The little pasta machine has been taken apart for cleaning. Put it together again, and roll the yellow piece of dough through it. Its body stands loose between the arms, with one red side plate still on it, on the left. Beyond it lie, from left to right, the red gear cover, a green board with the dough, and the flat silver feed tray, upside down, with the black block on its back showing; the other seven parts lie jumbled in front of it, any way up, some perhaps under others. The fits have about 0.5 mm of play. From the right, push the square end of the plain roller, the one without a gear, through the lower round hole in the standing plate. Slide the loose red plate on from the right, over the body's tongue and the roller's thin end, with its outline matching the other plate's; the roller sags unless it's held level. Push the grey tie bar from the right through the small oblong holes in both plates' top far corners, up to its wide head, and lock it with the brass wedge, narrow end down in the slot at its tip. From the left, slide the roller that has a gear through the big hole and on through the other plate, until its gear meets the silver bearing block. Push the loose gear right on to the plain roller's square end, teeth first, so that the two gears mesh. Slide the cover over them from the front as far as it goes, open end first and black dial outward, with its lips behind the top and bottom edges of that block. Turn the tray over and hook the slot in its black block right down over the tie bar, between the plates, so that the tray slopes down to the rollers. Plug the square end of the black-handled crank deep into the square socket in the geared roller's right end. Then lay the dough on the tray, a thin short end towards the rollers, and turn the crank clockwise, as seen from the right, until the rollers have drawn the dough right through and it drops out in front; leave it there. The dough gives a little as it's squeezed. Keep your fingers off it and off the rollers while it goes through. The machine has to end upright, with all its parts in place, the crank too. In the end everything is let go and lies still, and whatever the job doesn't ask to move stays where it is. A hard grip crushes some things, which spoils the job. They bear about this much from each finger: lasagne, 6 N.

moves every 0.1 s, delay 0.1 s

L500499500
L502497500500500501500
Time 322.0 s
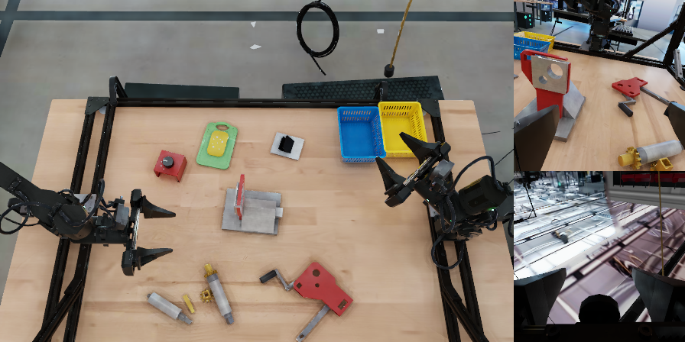C567 R563698347431480570430494429080 L449719306599515502505482402079

L504495500501500502500
L505492501501499503500
L506489502500499504500
L507487503500499506500
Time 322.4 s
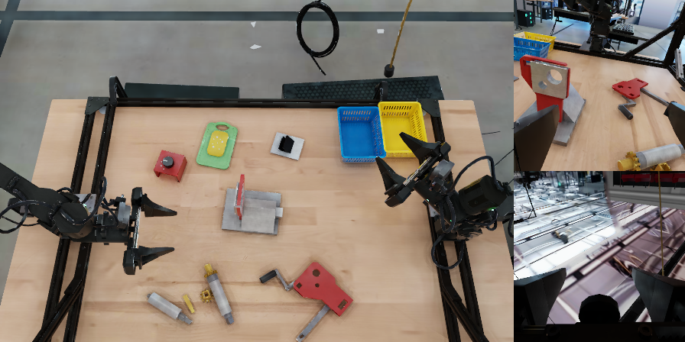C567 R563698347431480570430494429080 L451716307598518503506482402079

L507485504501500507500
L506483505501500507500
L505480507500499508500
L503479508499499509500
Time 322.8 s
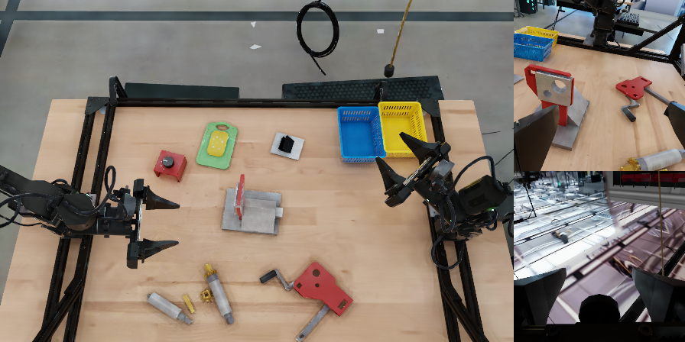C567 R563698347431480570430494429080 L454710308596527504509484402079

L501478510499498509500
L498477511498498509500
L494476511498498510500
L491476512497498510500
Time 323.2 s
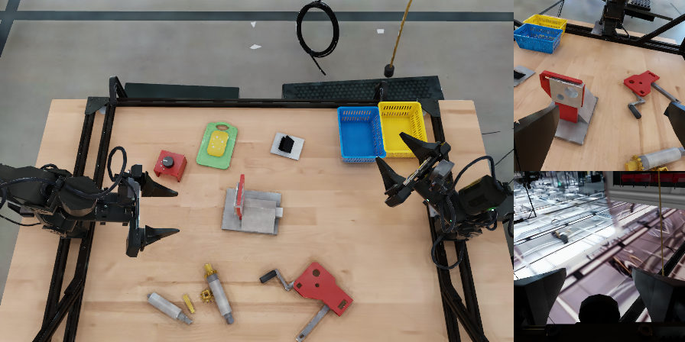C567 R563698347431480570430494429080 L454701312591540506514484402079

L487477512497498510500
L484477512496498510500
L481478511495498510500
L479479510494497510500
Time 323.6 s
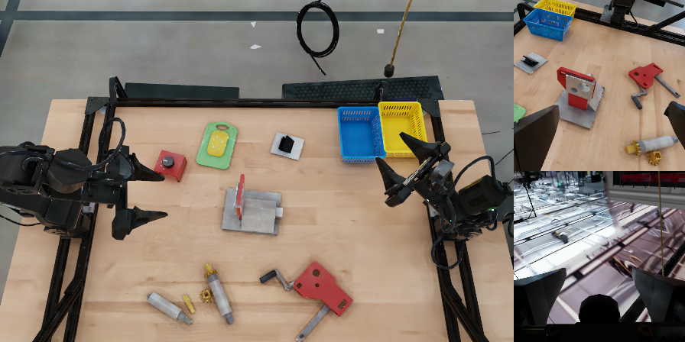C567 R563698347431480570430494429080 L448692317585552507519481404079

L477480508495497510500
L475481506495497509500
L475483505494497508500
L475486504494497507500
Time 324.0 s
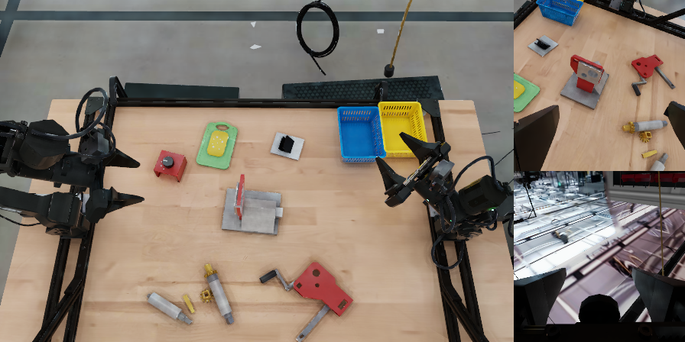C567 R563698347431480570430494429080 L438682320578562506526476406079

L476488501495497507500
L478489500495498506500
L481491500496498505500
L485493499496498504500
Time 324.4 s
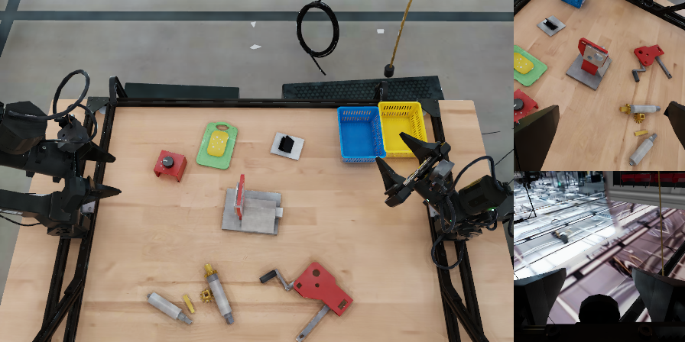C567 R563698347431480570430494429080 L429677321573569504532471410079

L489495499498499503500
L493497500
L497500500
L500501500
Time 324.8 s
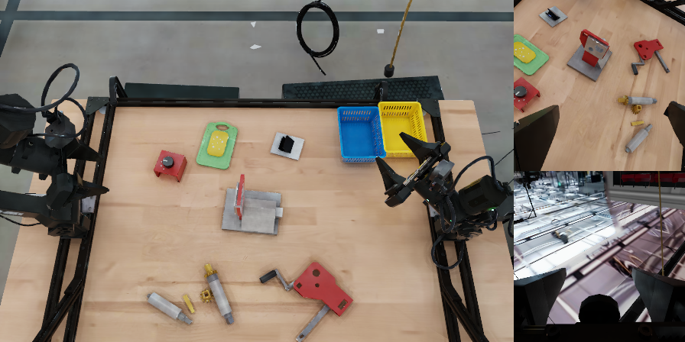C567 R563698347431480570430494429080 L425675321570571503534470411079

L500500500
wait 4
L503500499
L509498498500502500500
L519497498501505500500
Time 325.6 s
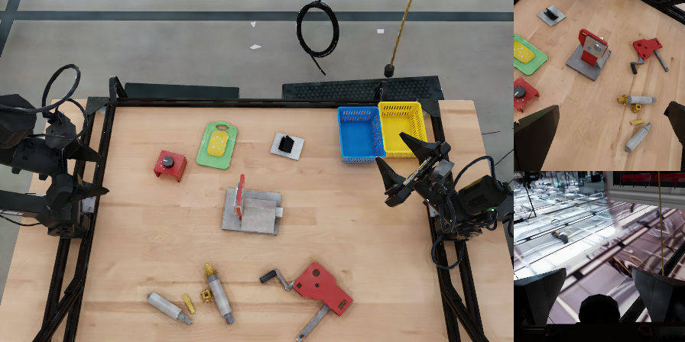C567 R563698347431480570430494429080 L426675320570571502534470411079

L530495496502508500500
L540495494503510500500
L548496492503512500500
L556499491503514500500
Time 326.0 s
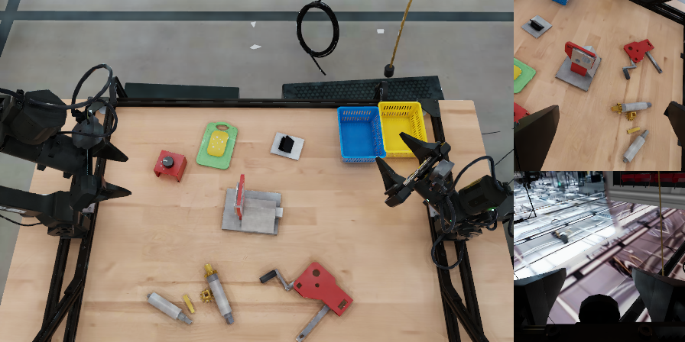C567 R563698347431480570430494429080 L439674319570572497524473407079

L563503488503516500500
L568508486504517499500
L572514484504518498500
L575521482504519498500
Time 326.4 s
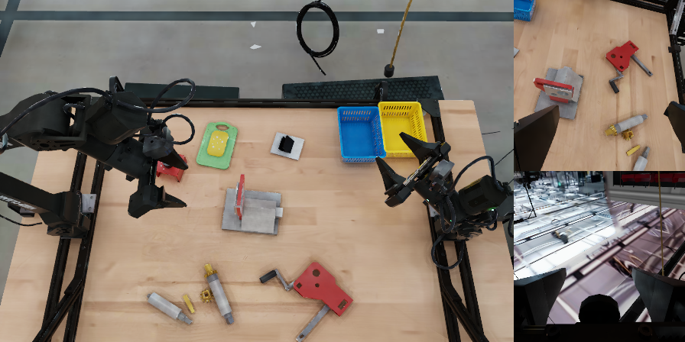C567 R563698347431480570430494429080 L466677314567573485503477403079

L575529479504519498500
L573537478504519497500
L570544476504519497500
L566551474503519496500
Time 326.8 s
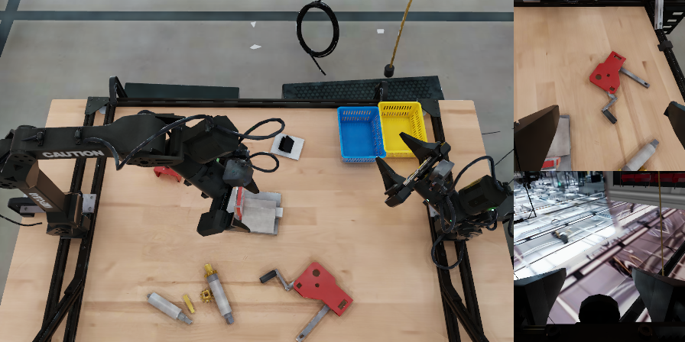C567 R563698347431480570430494429080 L495691306562572471476482405079

L560555474503519496500
L553559473503518496500
L545560474503517495500
L537560475502516495500
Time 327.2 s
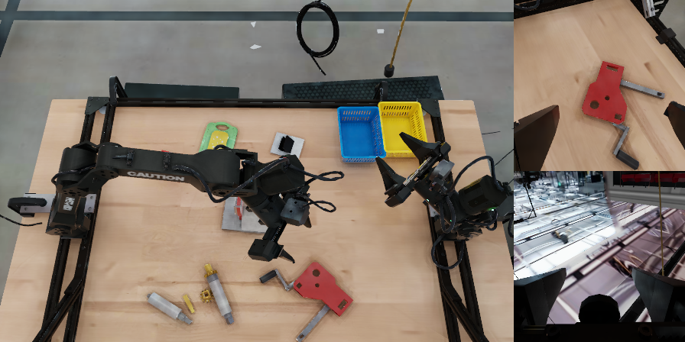C567 R563698347431480570430494429080 L518714296557571458452487413079

L530557477502514496500
L523552480502512496500
L518546483501510496500
L512538486501509497500
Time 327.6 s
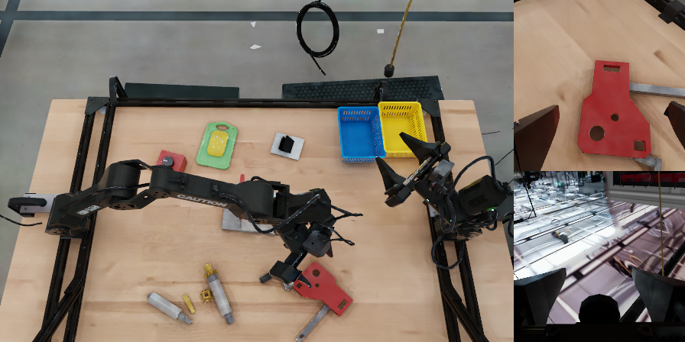C567 R563698347431480570430494429080 L529737287552569449436492424079

L508527490501506498500
L504515494500504498500
L502506497
hold
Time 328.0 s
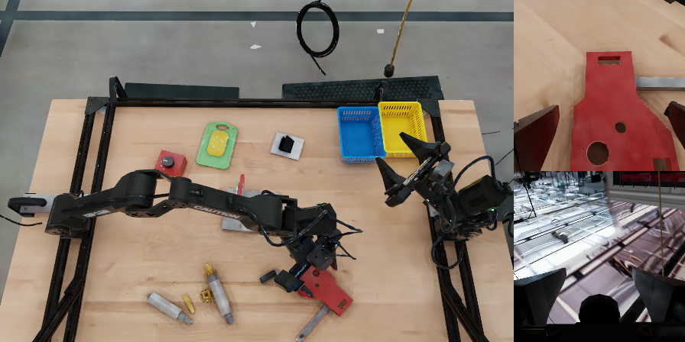C567 R563698347431480570430494429080 L532747284549568445430494429079

hold
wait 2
L506506495
L515518483501500500500
L516522479
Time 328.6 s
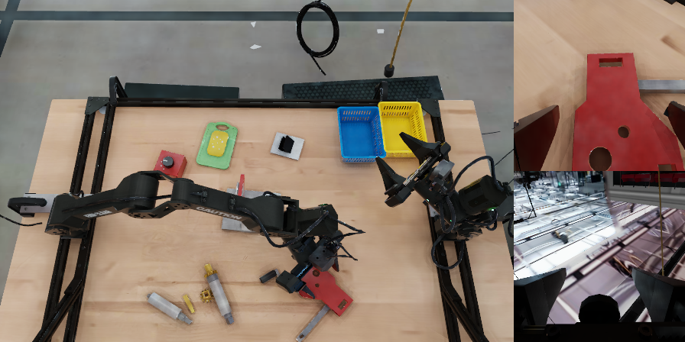C567 R563698347431480570430494429080 L534749282550567445430495429079

L508514487
L502503497
L501499502
hold
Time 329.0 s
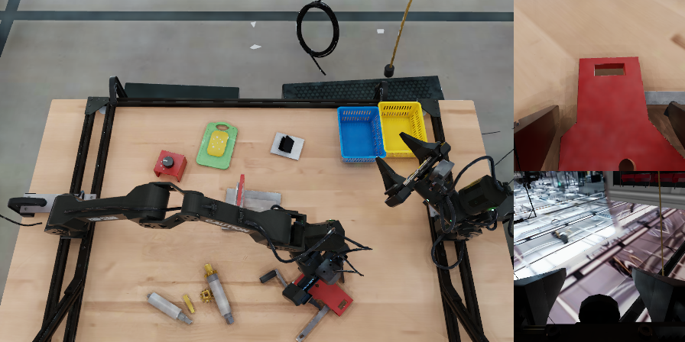C567 R563698347431480570430494429080 L537754278549568446430495429079

hold
hold
L500500500501500501460
L500500500501500501460
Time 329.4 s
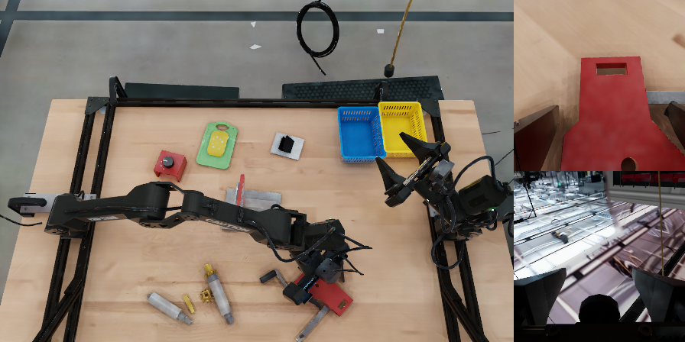C567 R563698347431480570430494429080 L537754278549568446430495429073

L500500499500500500460
L500502500500500500460
L500501500500500500460
L500500500500500500460
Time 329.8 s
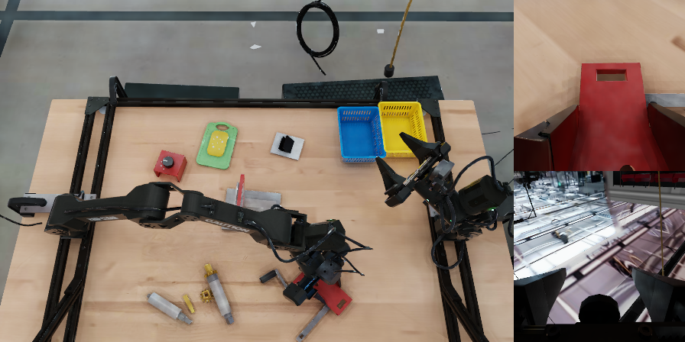C567 R563698347431480570430494429080 L537754278550568446430495429050

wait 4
L499490499502501499490
L498479499505502498490
L498480497510505494490
L498487496513507492490
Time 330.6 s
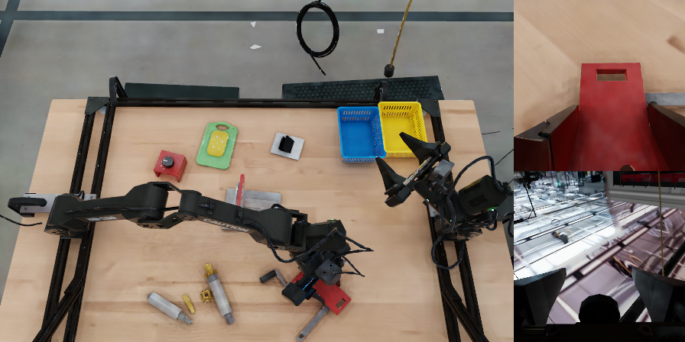C567 R563698347431480570430494429080 L536750278549570448428499430050

L497494496515508491490
L496495496516509492490
L497493496516509491490
L497493496516509491490
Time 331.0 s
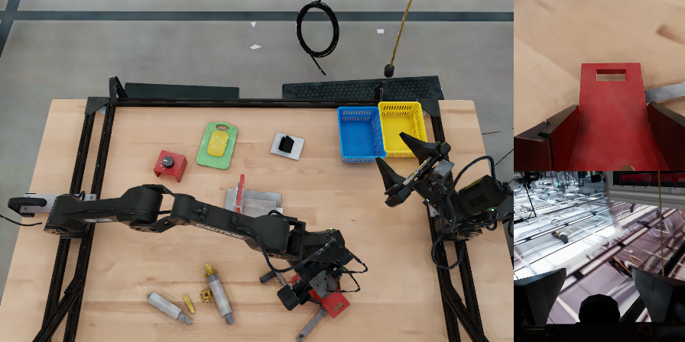C567 R563698347431480570430494429080 L535748276551575457421520442050

L496493497516509492490
L496493497516509493490
L495492497516509493490
L495492498516509493490
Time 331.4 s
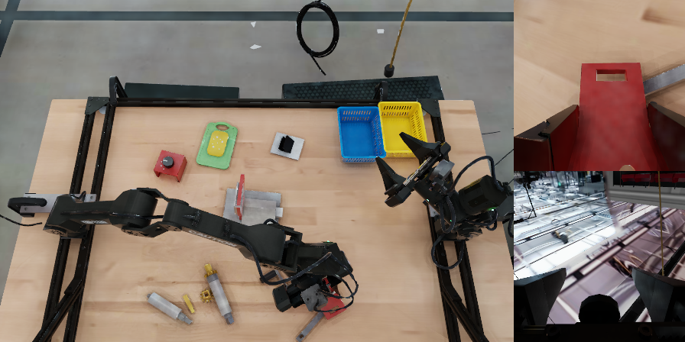C567 R563698347431480570430494429080 L533747275553578467417539460050

L496492498516510493490
L495492498516510494490
L494492499516510495490
L494491499517510495490
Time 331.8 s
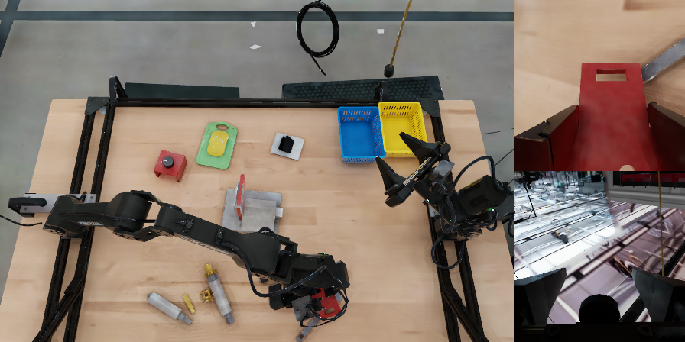C567 R563698347431480570430494429080 L531745274555581477416552483050

L495490499517510494490
L495490499517509495490
L494490499516510496490
L494489500516510496490
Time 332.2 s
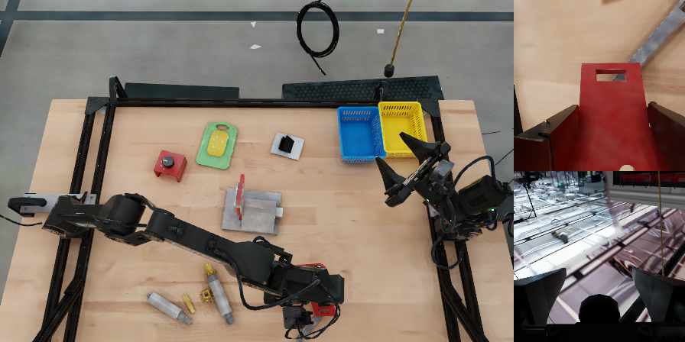C567 R563698347431480570430494429080 L528742274556582488419557508050

L494490500516510496490
L494489500517509496490
L493488500517510496490
L493488500517510497490
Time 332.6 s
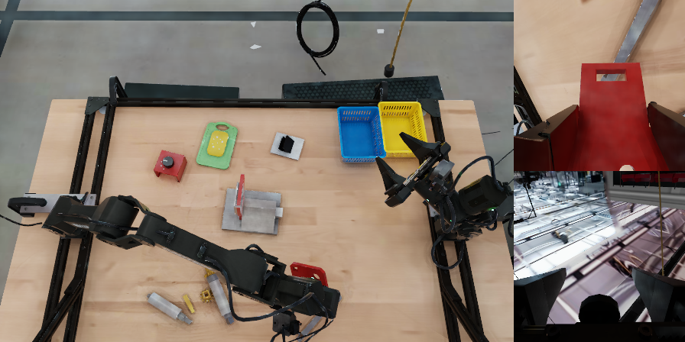C567 R563698347431480570430494429080 L525739274559581498424556533050

L493488501517510497490
L494487501517510497490
L493487500517510498490
L493487500517509498490
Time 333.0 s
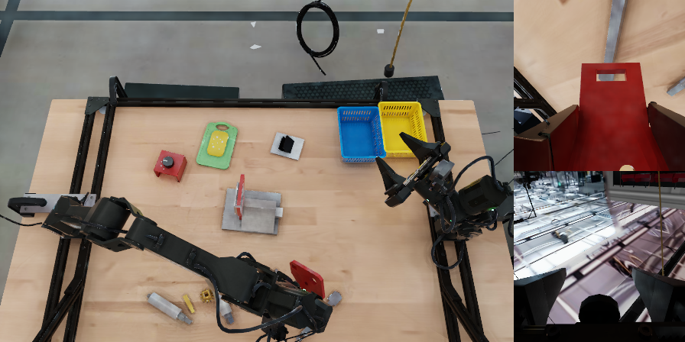C567 R563698347431480570430494429080 L522735274561579508432547556050

L492486501517509499490
L492487501517509499490
L492486501517510499490
L492486502517509499490
